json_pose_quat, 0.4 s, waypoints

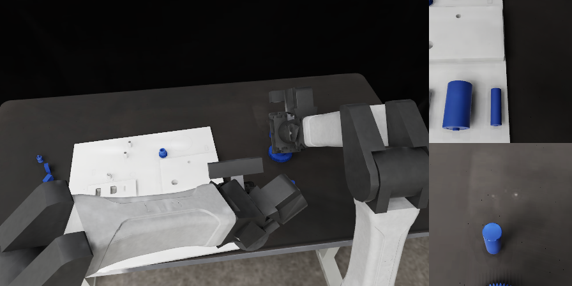R 469 -256 27, 70 -1 -71, -2 -100 0, 30. L 228 -84 87, 72 0 -70, 1 -100 2, 23. Camera -117 0 707, 68 -9 -73, -14 -99 -1
{"right": {"position": [0.469, -0.256, 0.027], "rotation": [0.004, 0.925, -0.008, 0.379], "gripper": 0.030}, "left": {"position": [0.228, -0.084, 0.087], "rotation": [0.005, 0.922, 0.008, 0.388], "gripper": 0.023}}

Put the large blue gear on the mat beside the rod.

{"right": {"position": [0.470, -0.255, 0.026], "rotation": [0.002, 0.923, -0.006, 0.384], "gripper": 0.000}, "left": {"position": [0.228, -0.081, 0.083], "rotation": [-0.003, 0.922, 0.004, 0.387], "gripper": 0.024}}
